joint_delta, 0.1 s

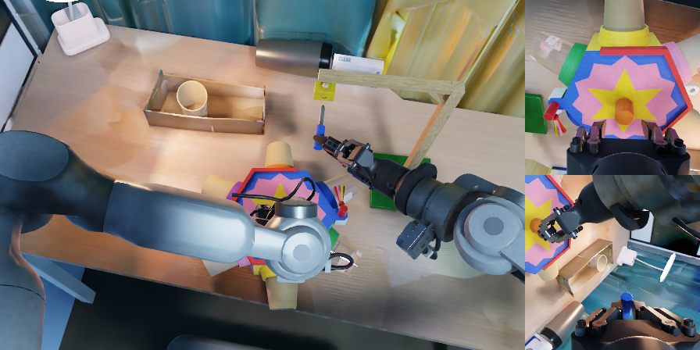R joints 23 23 -74 113 -30 7 -8, 528 -33 336, 52 74 -41, -3 50 86, 16. L joints -15 -70 75 -103 47 12 81, 471 13 154, 46 9 -88, -19 98 0, 53. Camera 120 -13 1089, 40 7 -91, 18 -98 0

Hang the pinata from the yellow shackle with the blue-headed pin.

R500500500500500500500484 L505492533530497509462501
